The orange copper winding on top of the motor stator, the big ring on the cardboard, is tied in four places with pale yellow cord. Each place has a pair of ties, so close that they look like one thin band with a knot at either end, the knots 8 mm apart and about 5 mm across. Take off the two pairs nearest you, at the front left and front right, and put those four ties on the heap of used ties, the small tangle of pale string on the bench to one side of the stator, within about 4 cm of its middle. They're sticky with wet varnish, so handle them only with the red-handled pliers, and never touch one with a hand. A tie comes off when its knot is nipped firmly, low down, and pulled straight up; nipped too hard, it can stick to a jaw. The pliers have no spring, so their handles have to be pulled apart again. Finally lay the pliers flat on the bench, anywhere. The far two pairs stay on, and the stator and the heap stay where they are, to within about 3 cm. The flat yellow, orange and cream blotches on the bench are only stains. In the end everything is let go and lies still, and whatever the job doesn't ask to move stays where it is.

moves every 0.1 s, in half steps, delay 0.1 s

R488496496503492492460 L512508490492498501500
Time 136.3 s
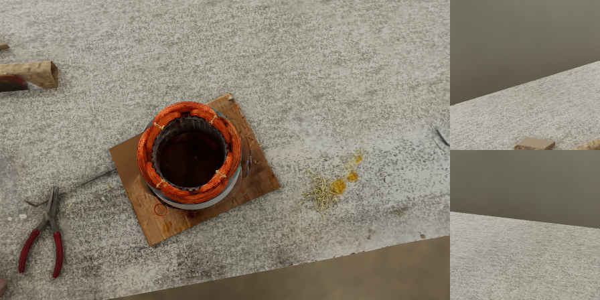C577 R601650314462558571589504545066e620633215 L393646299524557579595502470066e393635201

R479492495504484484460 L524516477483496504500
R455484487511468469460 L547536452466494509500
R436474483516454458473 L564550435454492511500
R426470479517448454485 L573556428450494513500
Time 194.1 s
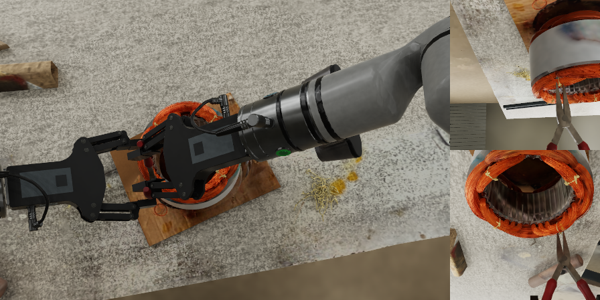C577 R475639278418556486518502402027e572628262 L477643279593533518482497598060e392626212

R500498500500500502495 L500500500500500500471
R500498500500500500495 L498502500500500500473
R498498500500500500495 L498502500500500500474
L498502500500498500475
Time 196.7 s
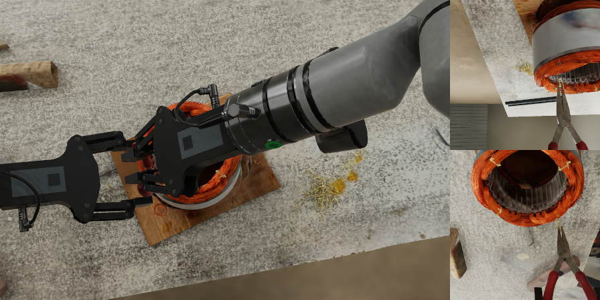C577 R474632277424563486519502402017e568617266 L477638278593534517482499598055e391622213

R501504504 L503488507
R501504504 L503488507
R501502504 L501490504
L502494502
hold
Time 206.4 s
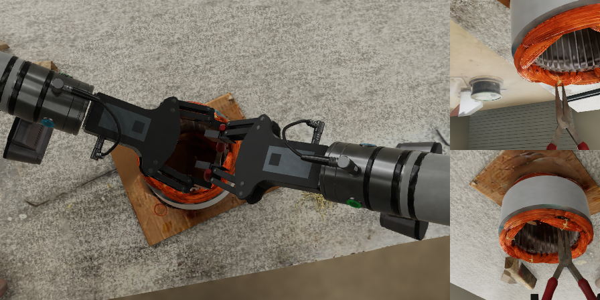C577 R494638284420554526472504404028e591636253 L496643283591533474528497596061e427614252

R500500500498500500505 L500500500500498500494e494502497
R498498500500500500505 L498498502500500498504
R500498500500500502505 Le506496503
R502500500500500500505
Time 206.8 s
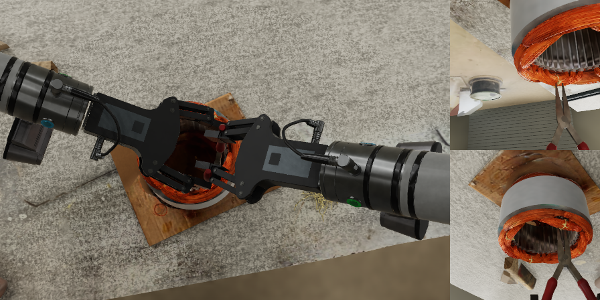C577 R494638284420554525472503404028e591636253 L496643283591533474528497596061e426614252

R500500500500500500505
R500500500500500500505
R500500500500500500505
R500500500500500500505
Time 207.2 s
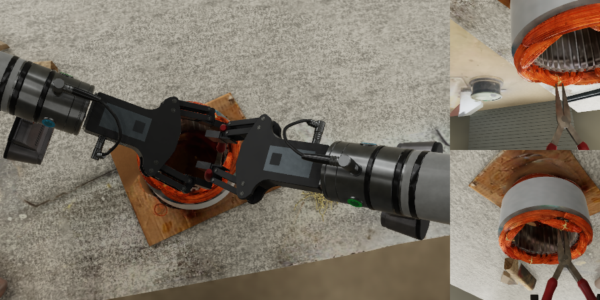C577 R494639283420554525472503404028e591636253 L496643283591533474528497596061e427614252

R500500500500500500505
R500500500500500500505
R500500500500500500505
R500500500500500500505
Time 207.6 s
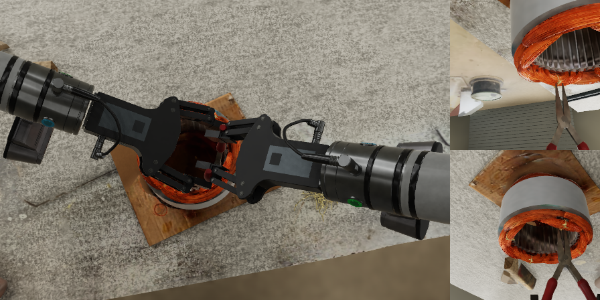C577 R494638283420554525472503404028e591636253 L496643283591533474528497596061e427614252

R500500500500500500505
R500500500500500500505
R500504500500500500505 L500504500
R500508500500500500505 L500508500
R500506500500500500505 L500506500
R500502500500500500505
R498502500500500500505
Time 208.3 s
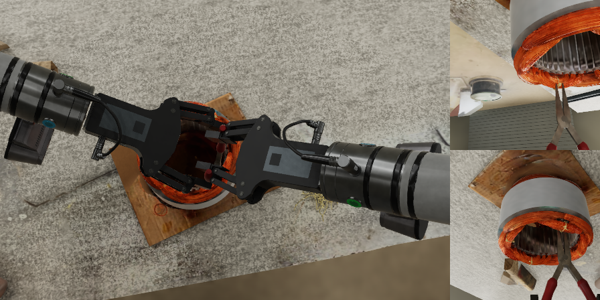C577 R494639284420554525472503404028e591636252 L496644283591533474528497596061e427614252

R498502500500500500505
R498502500500500500505 L500502500
R498500500500500500505 L500502500
R500500500500500500505
R500500500500500500505
R500500500500500500505
R500500500500500500505
R500498500500500500505 L500498500
R500494500500500500505 L500496500
R498494500500500500505 L498496500
R498496500500500500505 L498496500
R498496500500500500505 L498498500
R500498500500500502505
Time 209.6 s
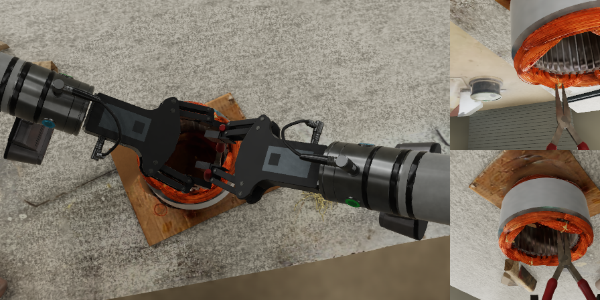C577 R494639284420555525472503404028e590636253 L496644283591533474528497596061e427614252

R500500500500500502505 L500500500
R500502500500500500505 L500502500
R500500500500500500505
R500500500500500500505
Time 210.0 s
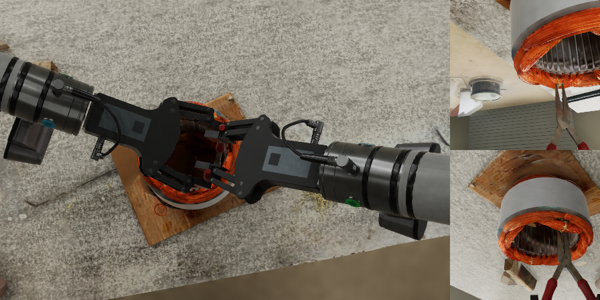C577 R494639284420554525472503404028e591636253 L496644283591533474528497596061e427614252

R500500500500500500505
R500500500500500500505
R500498500500500500505 L500498500
R500494500500500500505 L500496500
R498494500500500500505 L498496500
R498496500502500500505 L498496500
R498498500502500500505 L498498500
R498498500500500502505 L498500500
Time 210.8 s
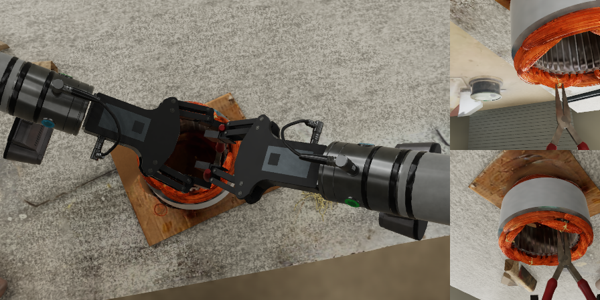C577 R494639284420555526472503404028e590636253 L496643283591533474528497596061e427614252

R498500500500500502505 L498502500
R498502500500500500505
R500502500500498500505
R500500500500498500505
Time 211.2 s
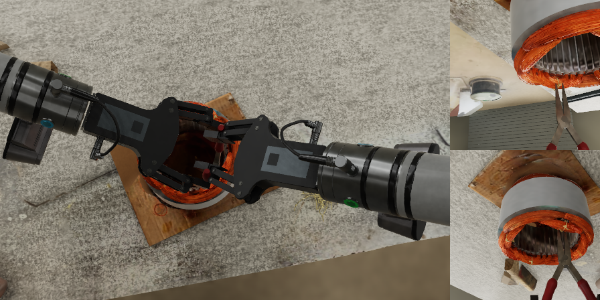C577 R493639284420554526472503404028e590636253 L496644283591533475528497596061e427614252

R500500500500500500505
R500500500500500500505
R500500500500500500505
R500498500500500500505 L500500500
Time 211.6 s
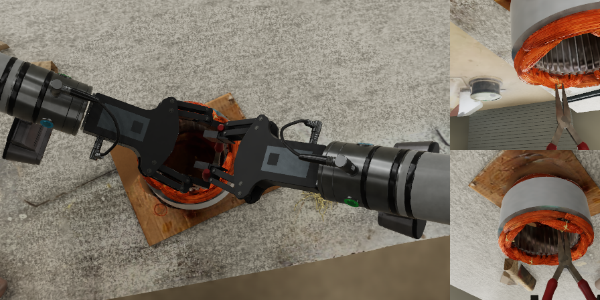C577 R493639284420554525472504404028e590636253 L496644283591533475528497596061e427614252

R500494500500500500505 L500496500
R500496500500500500505 L502496500
R500496500500500502505
R500496500500500502505 L502498500
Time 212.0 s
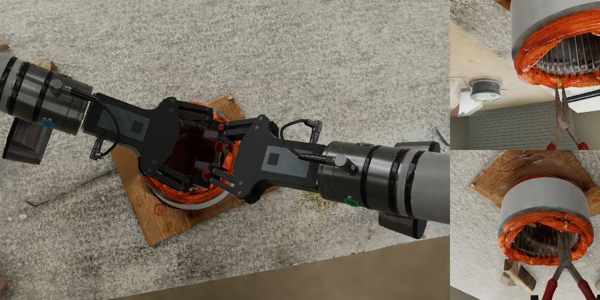C577 R494639284420555525472503404028e590636253 L496643283591533474528497596061e427614252

R500498500500500502505 L500500500
R500500500500500500505 L500502500
R500502500500500500505
R500500500500500500505
R500500500500500500505
R500500500500500500505
R500500500500500500505
R500498500500500500505 L500500500
R500496500500500500505 L500496500
R500496500500500500505
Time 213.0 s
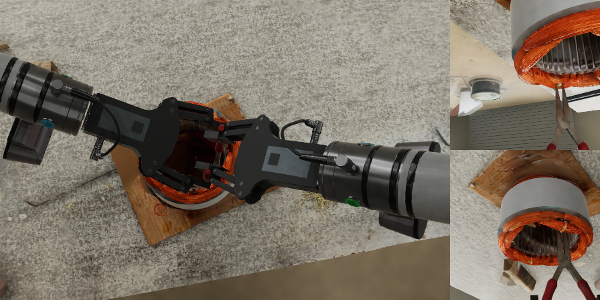C577 R494639284420555525472503404029e590636253 L496644283591533474528497596061e427614252

R500496500500500502505 L502498500
R500498500502500502505
R500498500502500500505 L500500500
R498500500500500500505
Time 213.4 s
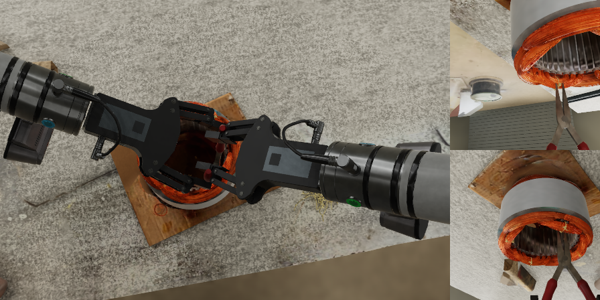C577 R494639283420554525472503404029e591636253 L496643283591533474528497596061e427614252

R500502500500500500505 L500502500
R500502500500500500505
R500500500500500500505
R500500500500500500505
R500500500500500500505
R500498500500500500505 L500498500
R500494500500500500505 L500494500
R500494500500500502505 L500494500
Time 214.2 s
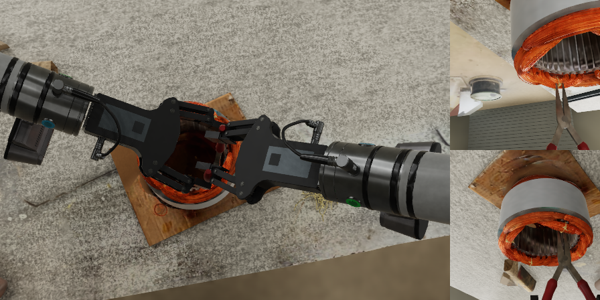C577 R494639283420555525472503404029e590636253 L496643283591533474528497596061e427614252

R500496500502500502505 L500496500
R500498500502500502505
R500500500500500500505 L500500500
R498502500500500500505 L500502500
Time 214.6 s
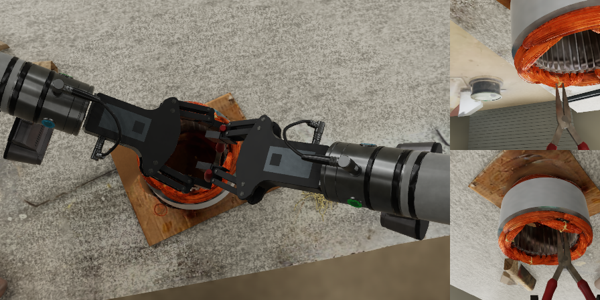C577 R494639283420554525472503404029e591636252 L496643283591533474528497596061e427614252

R498504500500500500505 L500504500
R500502502500500500505
R500502500500500500505
R500502500500500500505
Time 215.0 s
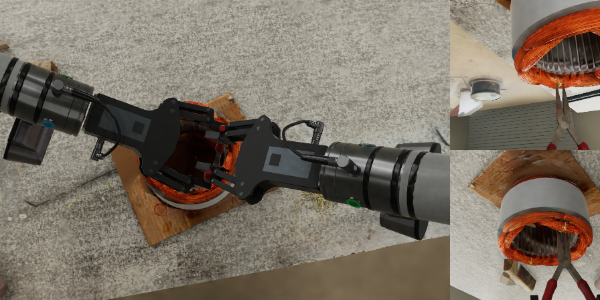C577 R494639283420554525472503404029e591636252 L496644283591533474528497596061e427615252

R500500500500500500505
R500498500500500500505 L500498500
R500494500500500500505 L500496500
R500496500500500500505 L502496500
R502496500500500500505 L504496501
R502498500502500500505
R500498500502500502505 L502498500
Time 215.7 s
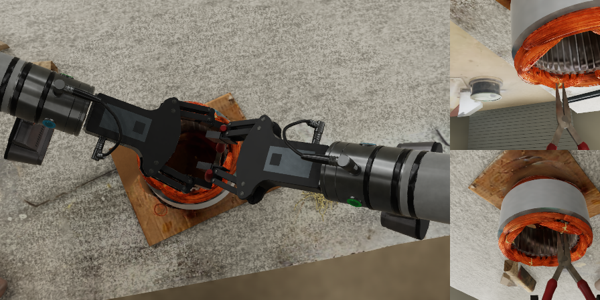C577 R494639283420555525472503404029e591636253 L496644283591533474528497596061e427615252

R500500500500500502505 L500500500
R500502500500500500505 L500502500
R500502500500500500505
R500502500500500500505
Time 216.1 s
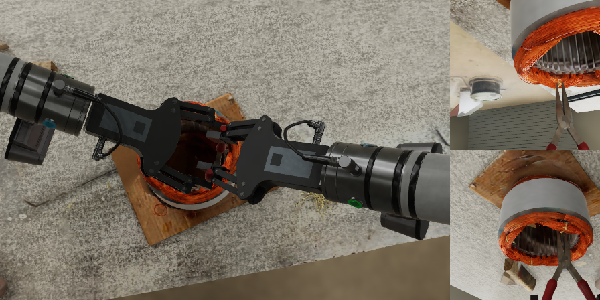C577 R494639283420554525472503404029e591637252 L496644283591533474528497596061e427615252

R500500500500500500505
R500500500500500500505
R500500500500500500495 L500502500500500500490
R500500500500500500495
R500502500500500500495 L500502500500500502471
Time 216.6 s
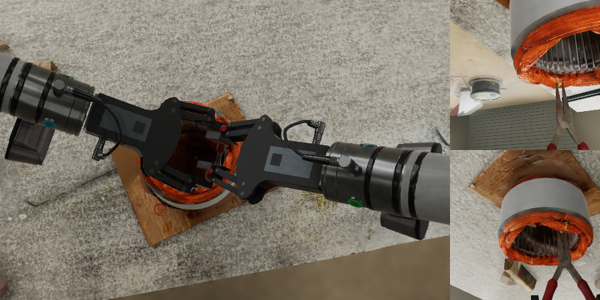C577 R494639284420554525472503404025e591637252 L497643283591533474528496596059e427615252

R500500498500500500495 L500502500500500502473
R500500498500500500495 L500504498500500502476
L500502500500500502479
L498500502500500500480
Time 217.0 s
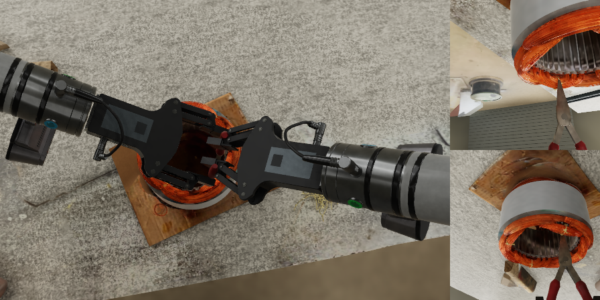C577 R494640283420555525472503404016e591637252 L497644283591533474528497596051e426615252

L500500502500500500480
L500502500
hold
hold
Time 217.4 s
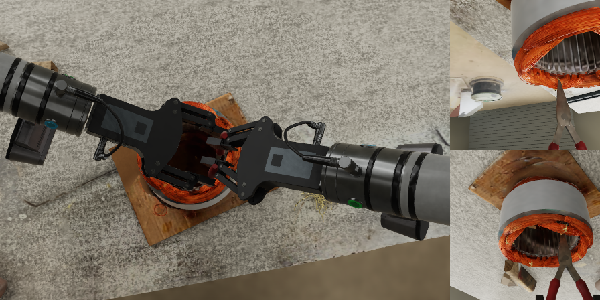C577 R494640283420554525472503404015e591637252 L497644283591533474529497596051e427615252

hold
hold
R500498500 L500496502
R500496500 L500494502
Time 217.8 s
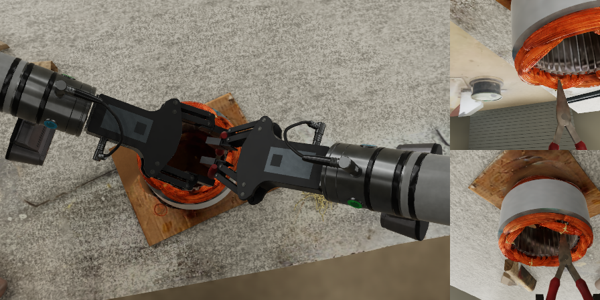C577 R494639283420554525472503404015e591637252 L497644283591533474528497596051e427615252

R500494500 L500494500
R500494500 L500494500
R500492500499500496500 L500490502
R500490500 L500488500
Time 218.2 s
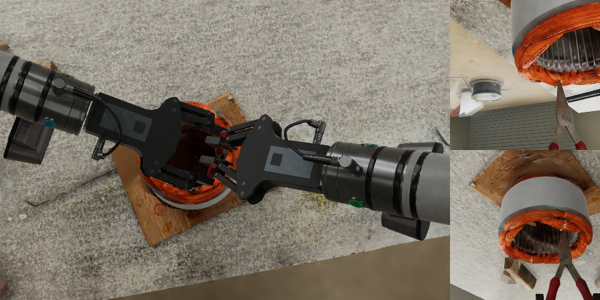C577 R494638283420554525472503404015e591635253 L497643283591533474529497596051e427614252

R498488500499500492500 L500484500
R498486502496500487500 L502482502
R498482502496498485500 L502478502
R498478500498498488500 L502474500
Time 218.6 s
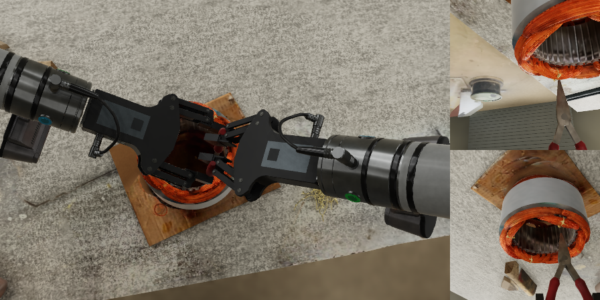C577 R494636284424560524472503404015e589628257 L496640283591534474528497596051e426613252

R498486500499500494500 L502480498
R498496500 L502490498
L504496499
L504496501
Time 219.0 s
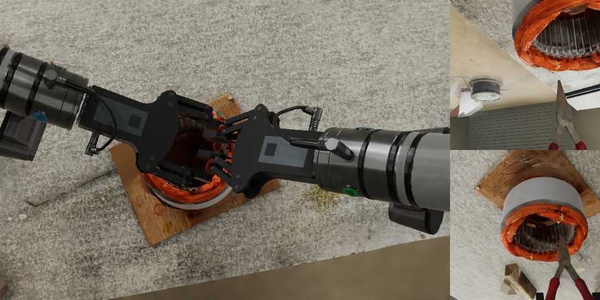C577 R494633284426563524472503404014e587623260 L496638283591534474528497596051e426612252

L502496500
L504496499
L504496499
L502496500
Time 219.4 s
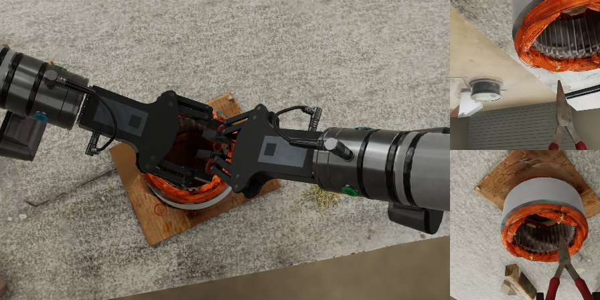C577 R494633284426563523472503404014e587623260 L496638283590534474528497596051e426612252

L502494500
L504494499
L504496499
L502496500
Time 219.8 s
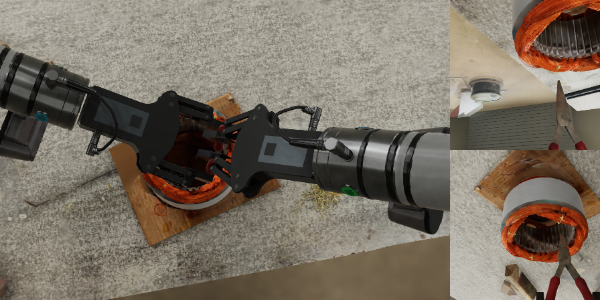C577 R494633284426563524472503404014e587623260 L496638283590534474528497596051e426612252

L500494500
L502496500
L502496500
hold
